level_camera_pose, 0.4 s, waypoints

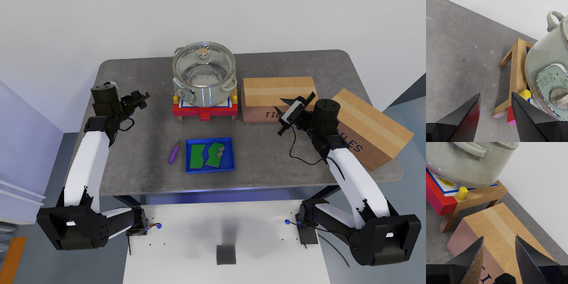R 219 619 477, -48 34 81, 64 -50 59, 29. L -274 606 500, 14 55 83, 90 -42 13, 30. Camera 862, -2 88 47, 100 2 0
R555655369452534581564450559029 L432652375514555583590458513030

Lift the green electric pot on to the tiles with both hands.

R572652359484549585596487525030 L423652351493555583599494512030
